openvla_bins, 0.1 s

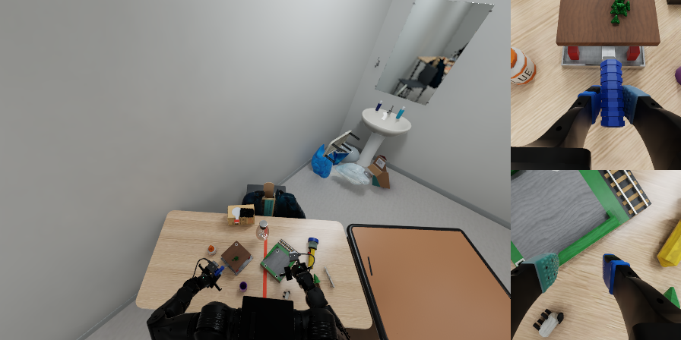R 194 520 1043, -10 27 96, 97 -16 15, 43. L -192 534 1030, 48 12 87, 73 49 -47, 20. Camera 1195, 2 -70 -72

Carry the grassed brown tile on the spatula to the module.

117 129 125 137 120 119 118 124 135 120 128 128 128 0
